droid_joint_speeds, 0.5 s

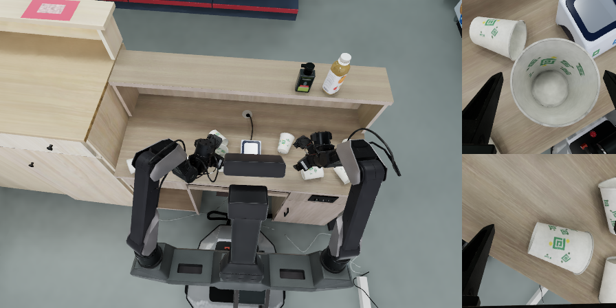R joints 10 105 -44 -13 1 -33, 373 -272 128, 44 13 -89, 58 -79 17, 106. L joints -32 113 -38 -47 5 7, 379 97 154, 65 -41 -64, -53 -85 1, 89. Camera -142 45 1158, 46 0 -89, 2 -100 1

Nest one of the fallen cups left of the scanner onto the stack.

[0.00, 0.00, 0.00, 0.00, 0.00, 0.00, 0.00, -0.01, -0.39, -0.01, 0.59, 0.02, -0.17, 0.15]
